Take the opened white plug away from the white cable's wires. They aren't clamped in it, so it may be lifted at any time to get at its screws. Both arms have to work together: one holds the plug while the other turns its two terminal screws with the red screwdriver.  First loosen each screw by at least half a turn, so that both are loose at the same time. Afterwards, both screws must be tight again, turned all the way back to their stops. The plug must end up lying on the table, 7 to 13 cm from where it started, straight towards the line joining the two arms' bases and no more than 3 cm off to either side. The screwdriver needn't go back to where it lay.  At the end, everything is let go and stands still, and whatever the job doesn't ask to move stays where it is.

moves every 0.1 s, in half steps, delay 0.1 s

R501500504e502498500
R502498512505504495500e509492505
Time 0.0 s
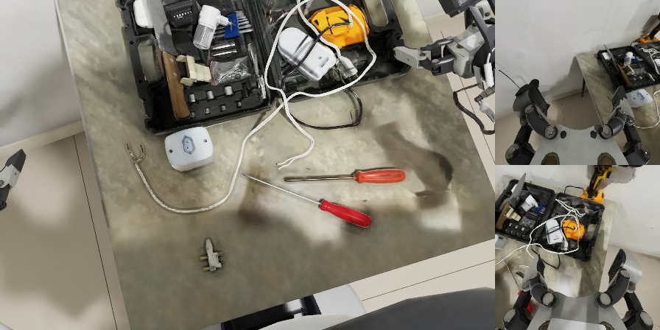C580 R567648332458560568584496555121e618659233 L403645283497528596600500503121e449671175

R504494527510506489500e517482511
R506488539517508484500e526472516
R512484552524512477500e533462519
R516480557529512472500e539454522
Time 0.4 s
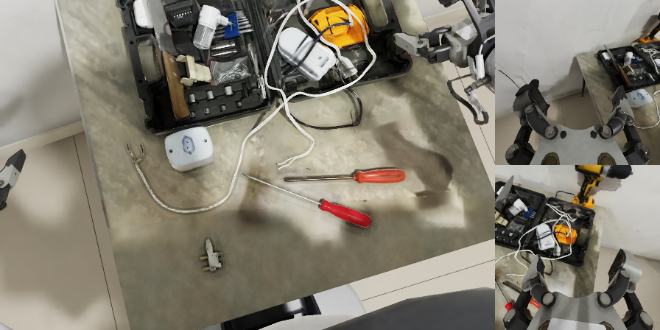C580 R568646339467556576586484548121e622655234 L403645283497528596600500503121e449671175

R517472559535510467500e543444523
R521460562543510460500e547434521
R517452557549506455500e547426521
R513442547554500450500e548418516
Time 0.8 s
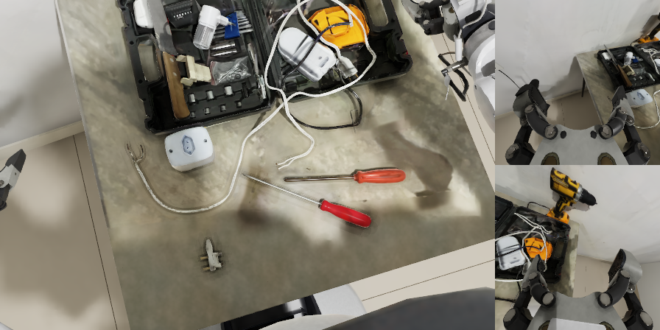C580 R572639351486536592582452531121e630644238 L403645283497528596600500503121e449671175

R507438531557492446500e547412511
R496438516560484440500e544406505
R483446495560478436500e538402500
R470464473557470434500e533400495
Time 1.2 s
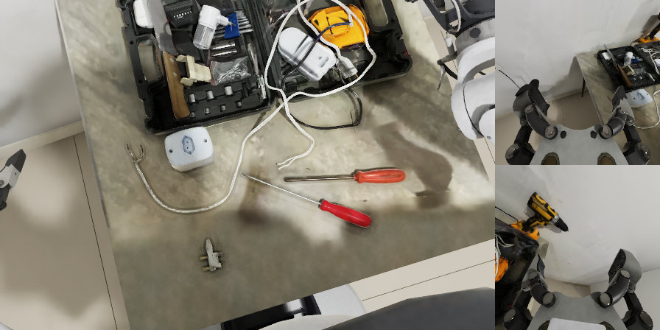C580 R571625356485497599555417506121e638627240 L403645283497528596600500503121e449671175

R465486450553464431500e528400488
R464514432545458430500e521400483
R470542417537456431500e516404478
R486558405530454434500e510410473
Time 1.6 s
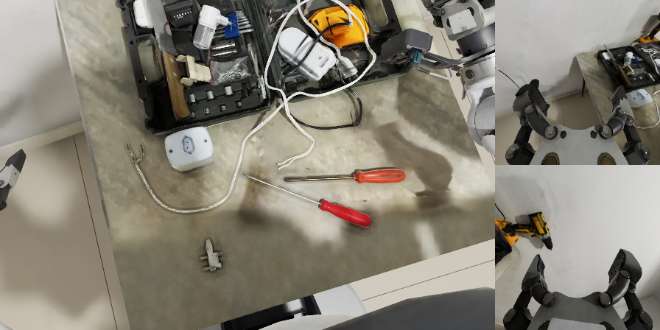C580 R562622344451476584513403480121e644609238 L403645283497528596600500503121e449671175

R500582397518454436500e505416470
R518590396511458441500e501424470
R530582397508462449500e499434469
R539578407503468456500e496444473
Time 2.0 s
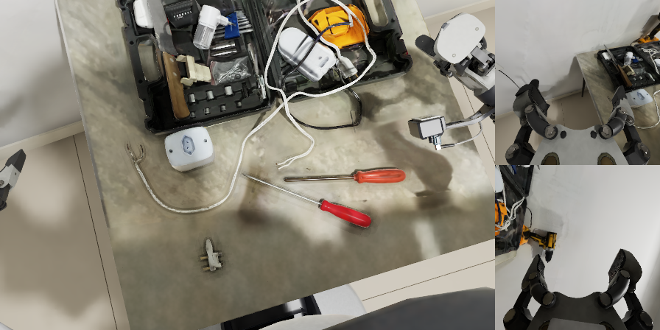C580 R561638322419494558482408464121e645593233 L403645283497528596600500503121e449671175

R540564421499474465500e495454477
R535546441498482475500e495466481
R524526465498490486500e498480488
R512508488499498494500e499490494
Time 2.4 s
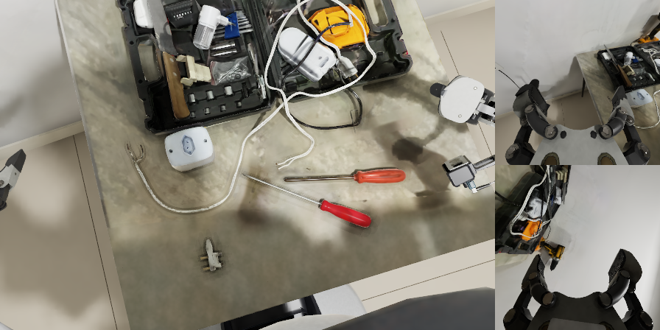C580 R567650307411512543469414460121e644585229 L403645283497528596600500503121e449671175

R506500499
hold
hold
hold
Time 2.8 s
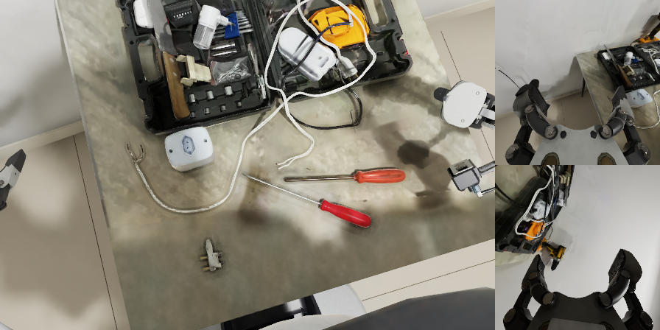C580 R568650306411514543468414461121e644584228 L403645283497528596600500503121e449670174

R500500500502500500486 L529510496497512506493
R500500500502500500486 L558518493493522509493
R500500500500500500477 L582528490490530513488
R500500500500500500484 L595532488489536517491
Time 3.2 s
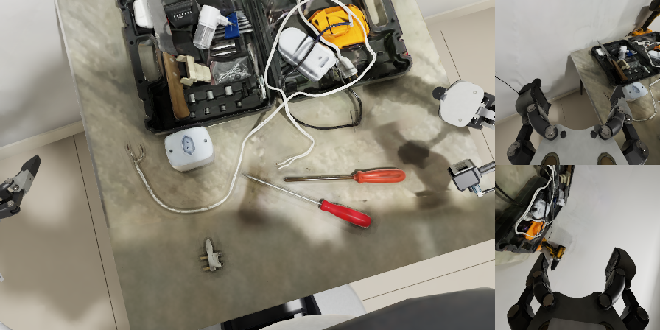C580 R568650306411514543468414460106e644584228 L411647282506531595600504492114e449670172

R500500502500500500477e506514489 L603536486487538516488
R500500502500500500484e508516487 L605536486485538518492e460484455
R500496502502500500477 L607534486485540518488e448480458
R500500500500500500484 L610536484485542518492
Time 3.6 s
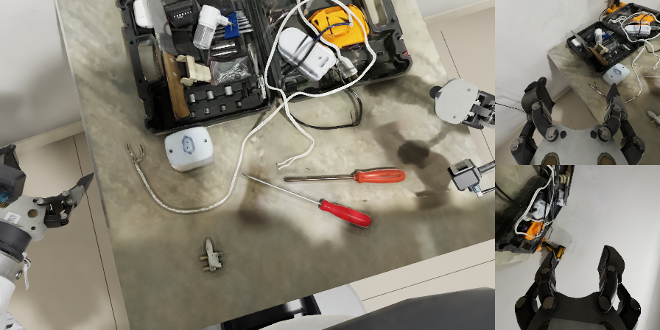C580 R568650306411514543468414460078e645586227 L431653280526541588593514466100e444668165

R500502500500500500477 L608536484487540518488
R500502500500500500484 L607536486487540516492e440478493
R500502500500500500491 L607534486487540516488e424472505
Re506514487 L608536484487542520492
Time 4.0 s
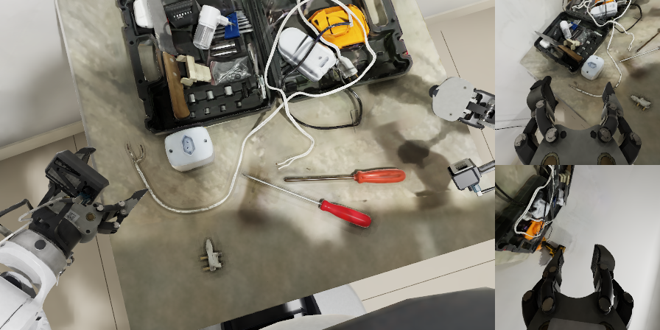C580 R568650306411514543468414460052e645586226 L453661277543553573577520440086e434665163

Re506516485 L607534486489542519488
R498496502 L607530486489542517492e441476558
L605532486487540516488e438472571
L603534486487540520492
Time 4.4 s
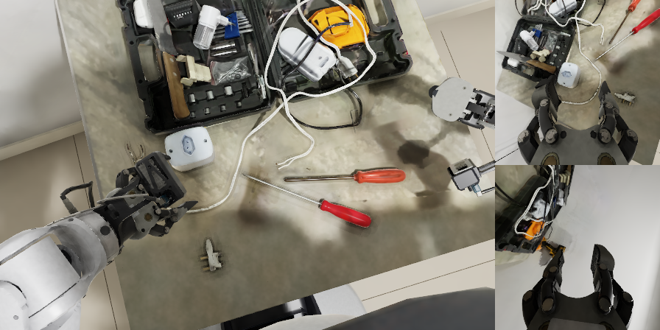C580 R568650306411514543468414460052e645588225 L475668274555564554554522419072e424661172

L605532486489542519488
L609528486489542517492e494484606
Re504512488 L607530488487540516488e499478613
Re504512486 L603532488489540519492
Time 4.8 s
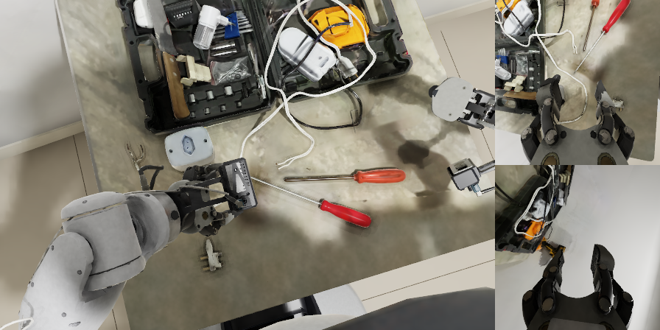C580 R568650306411514543467414460052e645588225 L496675270558576530526519405059e421658191

R500496502 L605532488489542519488
L607530486489542517492e545470614
L603528490489538517495e547460613
L593530490489536519500
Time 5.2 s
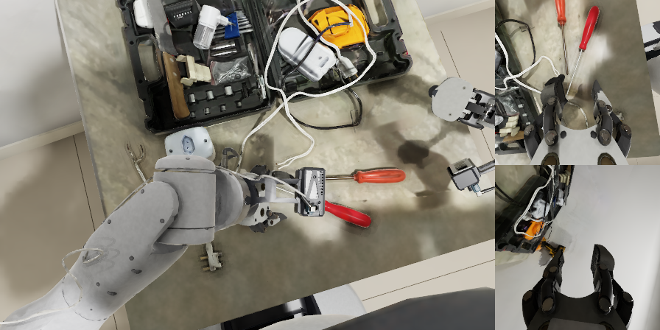C580 R568650306411514543468414460052e646589224 L517682267553584507496511401046e429654213

L585526489491534517500
L578522490492530513500e561454576
Re504512488 L566520492492526511500e550448568
Re504512488 L551520498496522514500
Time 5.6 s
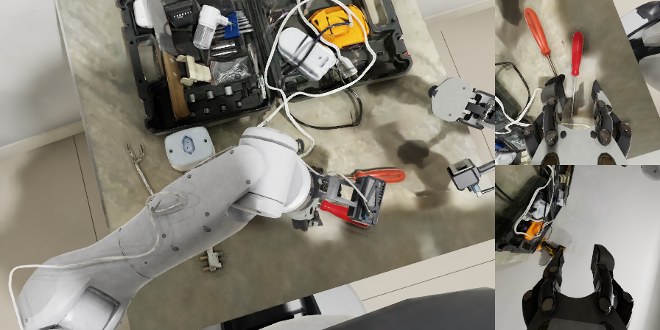C580 R568650306411514543468414460052e646590223 L534687265545589490472503404046e441647229

R500496502 L531512499497512508500
L510502500e508486513
Le495490505
hold
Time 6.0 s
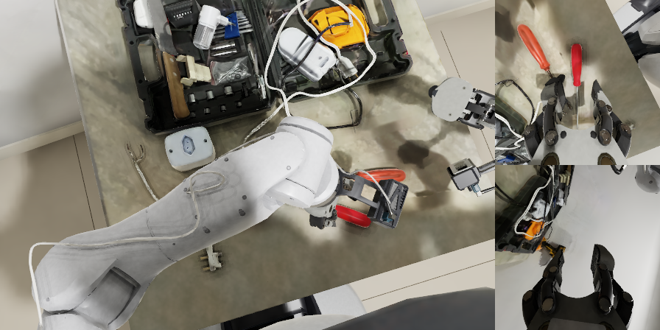C580 R568650306411514543468414460052e646591222 L540688264540590485465500406046e448642235

hold
hold
hold
hold
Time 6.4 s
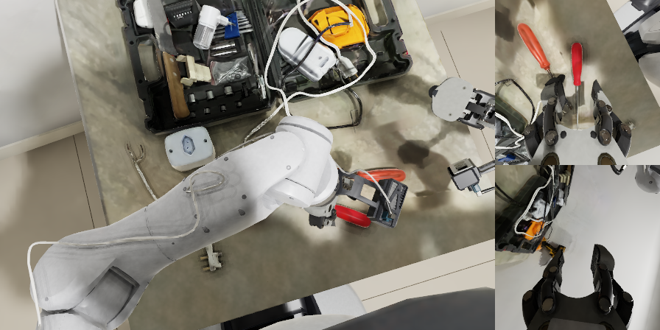C580 R568650306411514543468414460052e646591222 L539689264540590485465500406046e447642235

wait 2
L497518506500500500490
L493538509500502500490
L491548507500502500493
L493546503e487490504
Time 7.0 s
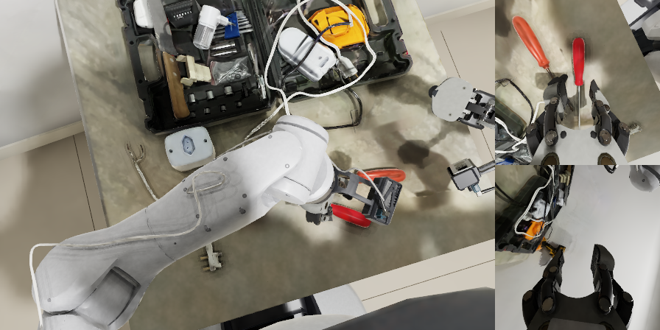C580 R568650306411514543468414460052e646591222 L538693266540591485464500407037e447643235

L498540500e486480512
L491536503
L496526499
L500518498e495486509
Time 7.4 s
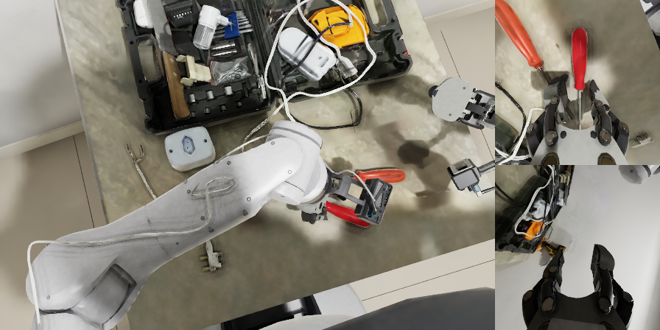C580 R568650306411514543468414460052e646591222 L538701267540591485464500407036e446642235

L500510498e494482511
L495504503
L500500500500500500463
L500500500500500500463
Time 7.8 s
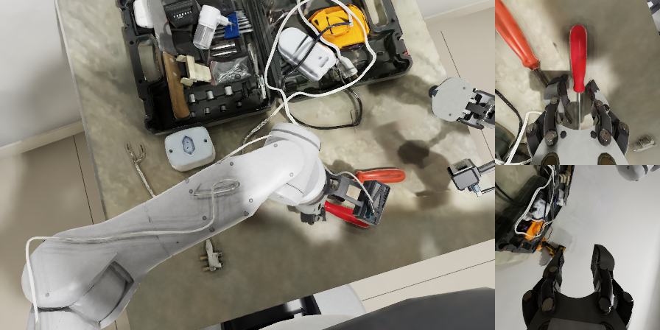C580 R568650306411514543468414460052e646591222 L538702266540591485464500407030e445640236

L500500500500500500476
L502500500500500500480
L502500500500500500480
L500500500500500500480
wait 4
L500478500
L500458500
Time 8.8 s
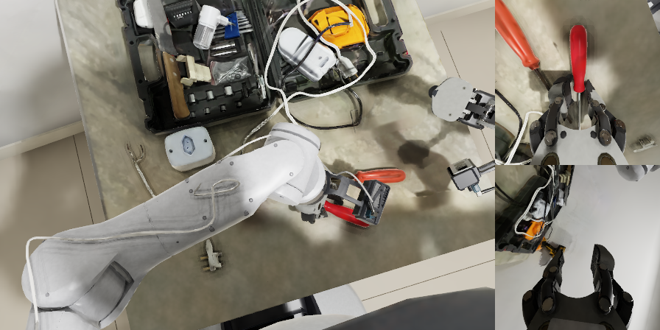C580 R568650306411514543468414460052e646591222 L538702266540591484464500407021e445639237

L499432504
L497418506502500498490e479438529
L484408526513502492490e458434522
L467408543522502489490
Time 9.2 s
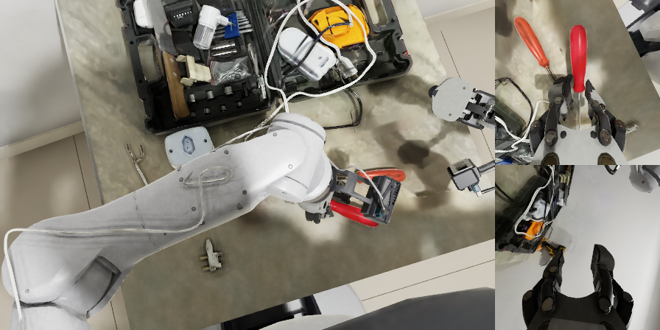C580 R568650306411514543468414460052e647591222 L537688266541590485464501407021e441632240

R486502488 L450418561527502482490
R473506476e502506486 L445426570532502475490
R459508461e502506484 L438438573532500475490
R452506458 L443442568530502476490e433496461
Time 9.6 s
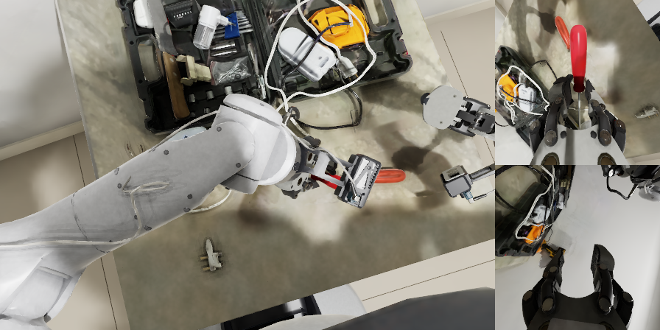C580 R564652303411514543467414460052e647592221 L528673279553585502464525410021e429627237

R446508453 L453448566526500478490e450488472
R448510454 L459452567525500482490
R454510458 L491464557518500487490
R457508461 L515480549509498493490
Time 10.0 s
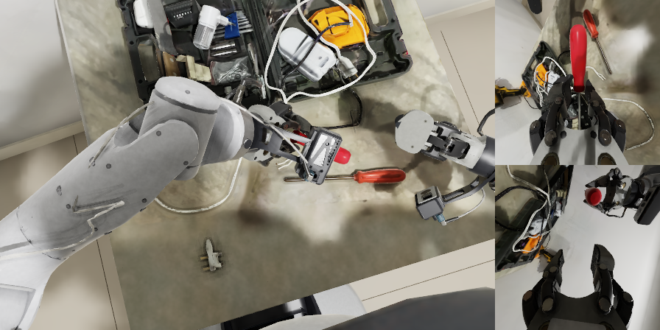C580 R554654294411514543467415459052e647592220 L520663293565574517468547418021e420627232

R465508466 L531488535e519466531
R470508471 L532490529e517454533
R484504485 L516498517
R495502493 L506500503
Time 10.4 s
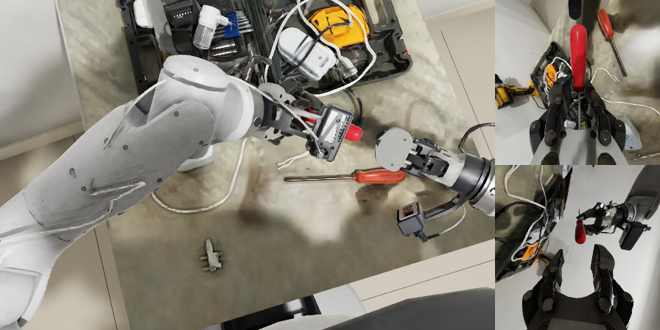C580 R548655288411514543467415459052e647593221 L525660299566572519470550419021e423623236

hold
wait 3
R480504509
R461508516
R448504522
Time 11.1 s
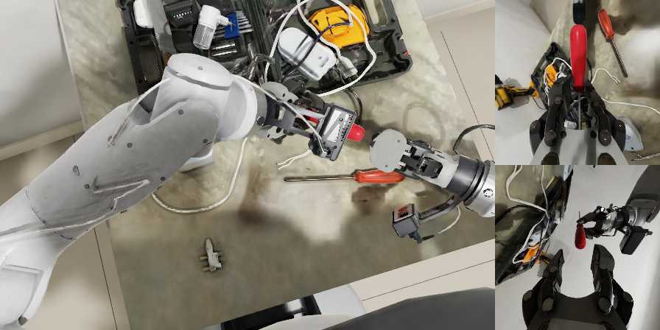C580 R545656289411515543467414460052e647595223 L525660300566572519469550419021e424622236

R447502526
R452500523
R457498520
R467498517
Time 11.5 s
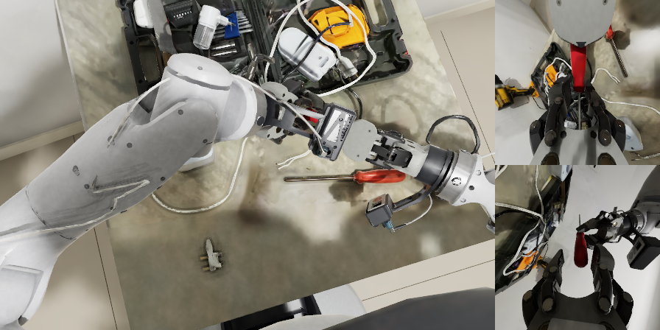C580 R536658293411515543467414460052e646603230 L525660300566572519469550419021e424622236

R474496514
R486496510
R495496505
R499496504500500500460
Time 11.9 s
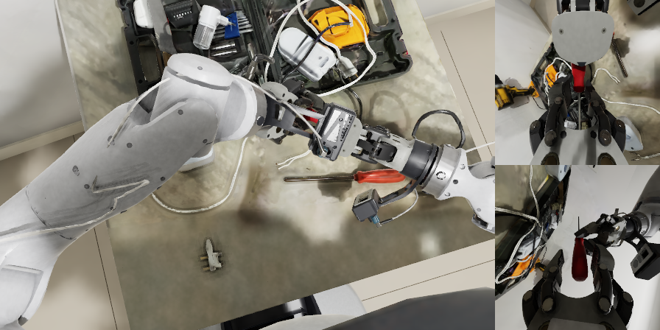C580 R532658295411514542468414460052e645606234 L525660300566572519469550419021e424622236

R499496504500500500460
R499496504502500500462
R501498504502500500476
R501498504502500500476
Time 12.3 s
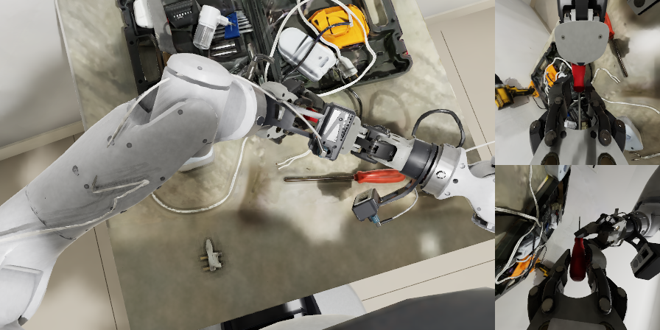C580 R532658295410514542468414460026e645606234 L525660300566572519469550419021e424622236

R500498502500500500476
hold
hold
hold
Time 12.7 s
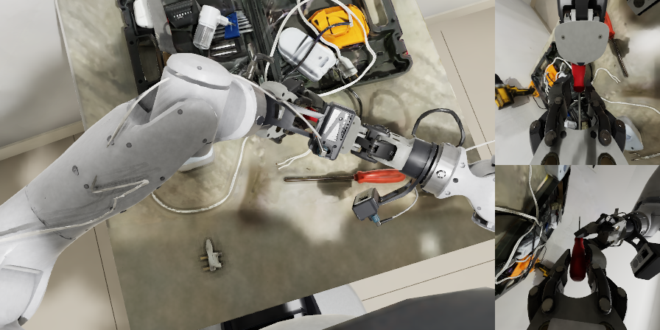C580 R532658295410514542468414460026e645606234 L525660300566572519470550419021e424622236

hold
L500500500500502500522
L500500500500502500522
L502500500500500500518
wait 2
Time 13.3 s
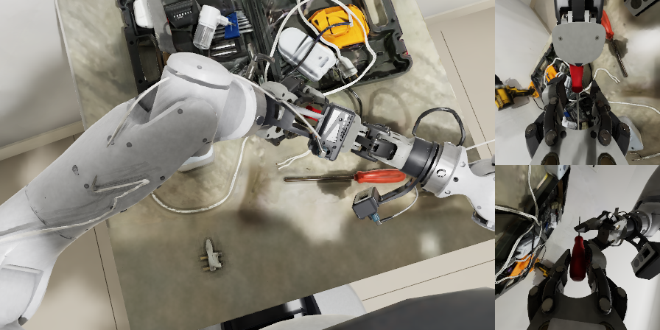C580 R532658295410514542468414460026e645606234 L525660299566572519469549419041e424622236

hold
hold
L482482497500500500519
L465464491500500500519
L443458479497492504524
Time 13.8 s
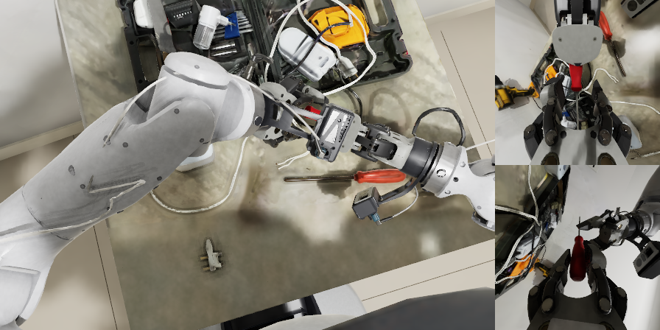C580 R532658295410514542468414460026e645606234 L523658299567572518469549419052e422620236

L431464463495488509515e436428472
L426490442487478518508e436418468
L420516429481470529500
L428534416479470529500
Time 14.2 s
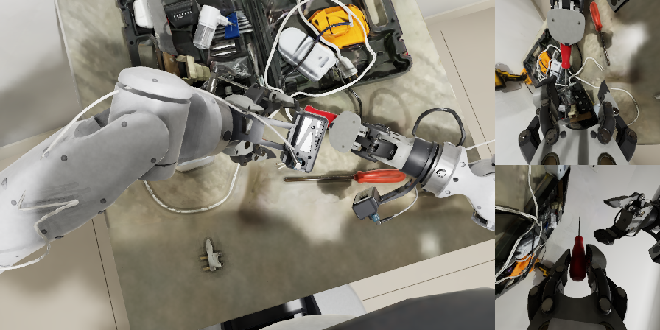C580 R532658295410514542468414460026e645606234 L510654290557579521476540411071e411609230

L434538417479470529500
L434542413477468529500
L436540415477468529500
L434542415477468529500
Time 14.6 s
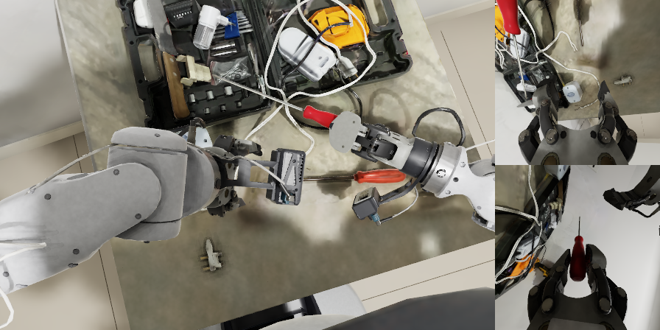C580 R532658295410514542468414460026e645606234 L496662273535592518493521403071e405603225

L436540415477468529500
L438546416477470529500
L442550416480470527500
L457562425483474522500e500488500
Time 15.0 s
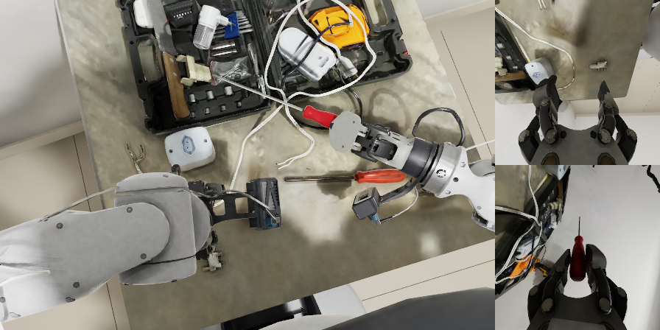C580 R532658295410514542468414460026e645606234 L483671256511599508515507401071e404601223

L470574433483480516500e507492509
L485576455490492511500
L503576470495498505500
L510570477
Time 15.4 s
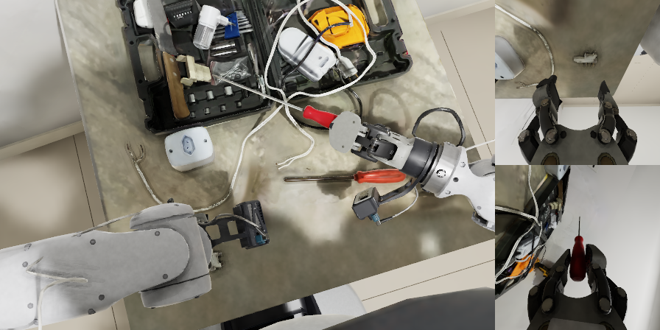C580 R532658295410514542468414460026e645606234 L479685246501600501526501403071e405601224

L509562479e519510521
L506534487e514496514
L497510495
hold
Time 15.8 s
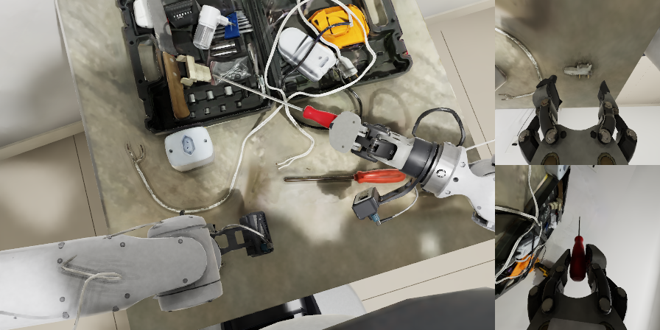C580 R532658295410514542468414460026e645606234 L480694243501600500526500403071e408604228

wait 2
L504518501500504500500
L508534501500508500500
L507538497
L503536496
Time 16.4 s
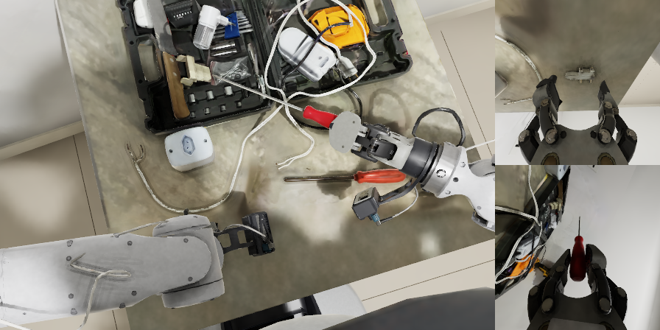C580 R532658295410514542468414460026e645606234 L481698243501600501523500403071e409606229

L501528496e511502510
L501520494e511496510
L498508498
hold
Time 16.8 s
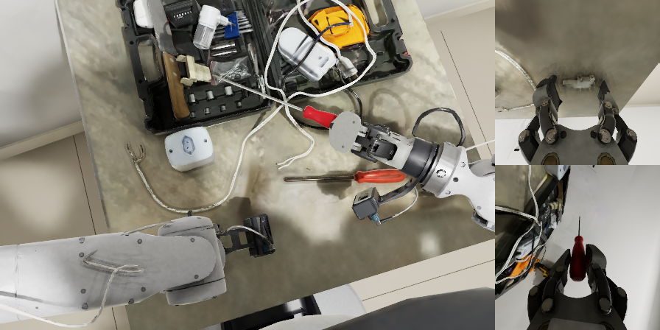C580 R532658295410514542468414460026e645606234 L481703243501600500523500403071e411607230

L500500500500500500460
L502500500500500500460
L502500500500500500460
L500500498500500500460
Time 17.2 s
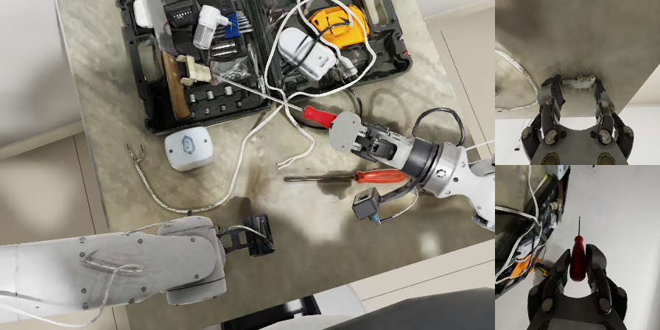C580 R532658295410514542468414460026e645606234 L481703243500600500523500403057e411606230

L500500498500500500460
L500500498500500500460
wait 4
L500478500
L500456500
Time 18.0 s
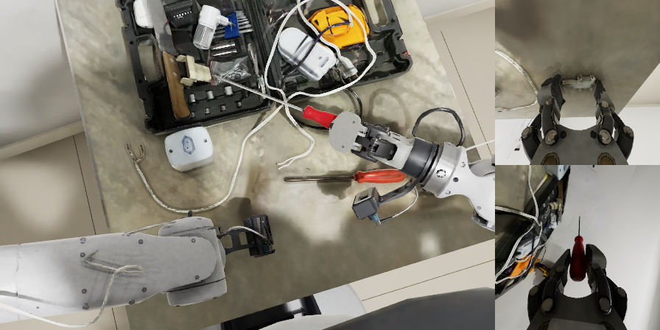C580 R532658295410514542468414460026e645606234 L481703242500600500523500403057e411606230

L496430512
L491416517504502499490
L468422550513508494490
L446434575520514491490
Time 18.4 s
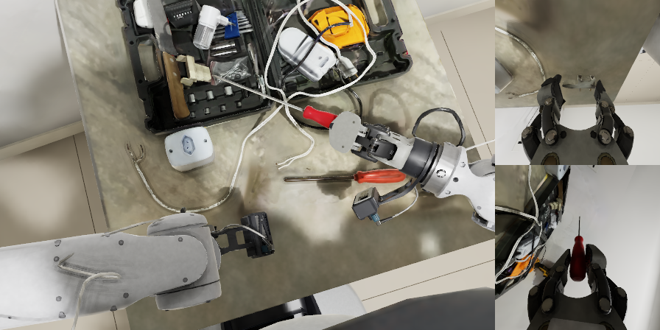C580 R532658295410514542468414460026e645606234 L479690244501600501520500402057e407599227

L429452590522514491490
L427466592522514491490
L423472593522512491490
L421472591522514491490
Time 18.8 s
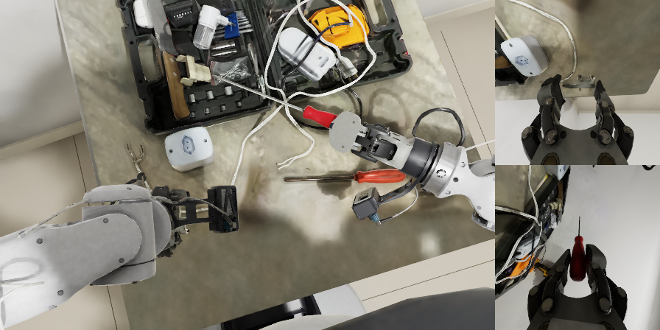C580 R532658295410514542468414460026e645606234 L467681261509599514508513401057e398594214

R482498483490496502490 L421472591522514491490
R465496464479492503490 L421472591522512491490
R444490445471490506490 L426474586520512491490e485518463
R433484437466488509490 L431478578517512493490e490520476
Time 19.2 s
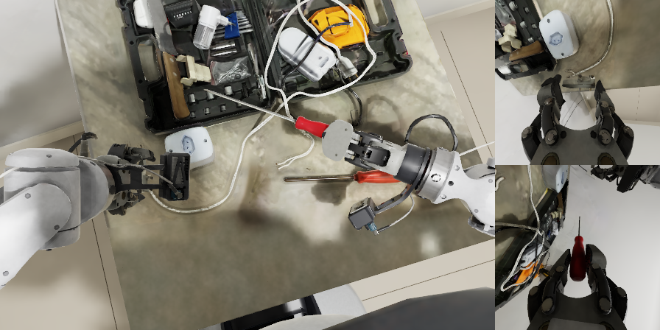C580 R527658290409518538470410469026e645607235 L452676279519595527497528404057e393594204

R424482432464486509490 L441480568515510492490
R423484436464486509490 L446482559515508494490
R420488453472488508490 L456486548511506496490
R421496472483492505490 L463488541509506495490
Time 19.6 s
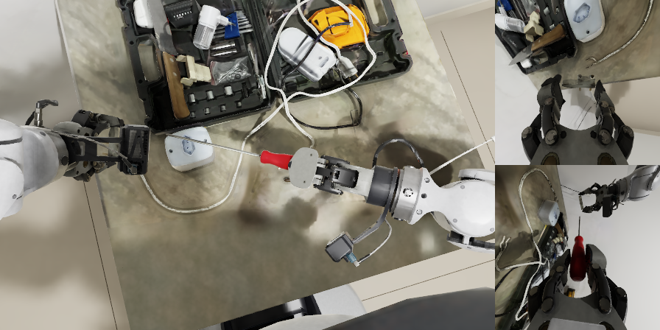C580 R513657277406522525476403491026e642612240 L441672292526590535490538408057e392597201

R428498493493496503490 L480492525507502497490
R436502506 L493496509e503480505
R450502512 Le503476507
R458502510
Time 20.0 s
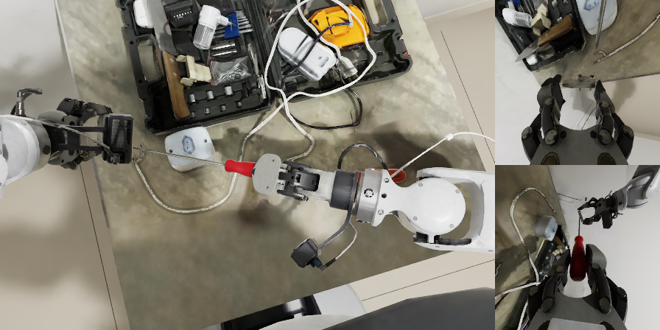C580 R500658276405522521477403496026e636621249 L437671296528588538490542410057e392596201

R477500507
R491496505
R499496504
R499496504
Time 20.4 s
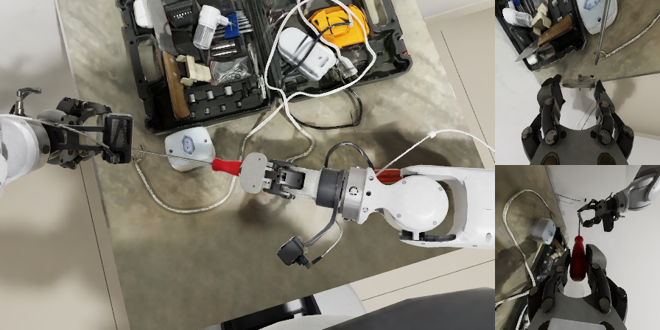C580 R497659276405522521477403496026e633625253 L437671296528588538490542410057e392595201

R499496504
R499496504
R499498504
hold
hold
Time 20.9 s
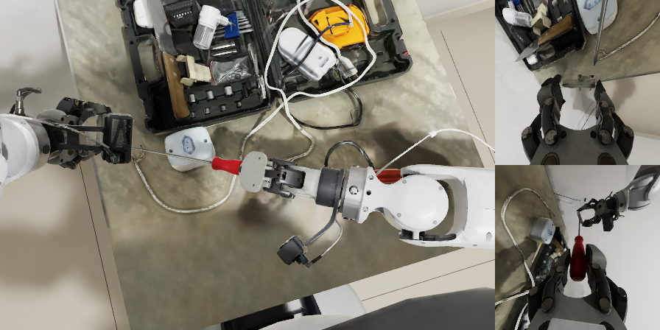C580 R496659277405521521477403496026e633625253 L437671296528588538490542410057e392594201

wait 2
R500500500483502503490
R500500500469506507490
R500500500445510514490
R498502498427514517490
R498502498410518521490
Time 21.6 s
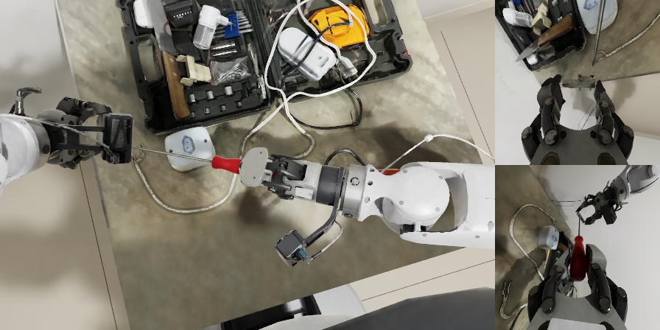C580 R496658277404521521485405528026e633625253 L437671296528588538490542410057e392594201

R498502498399520523490
R498504498397520523490
R498504498397522525490
R498504498395522524490
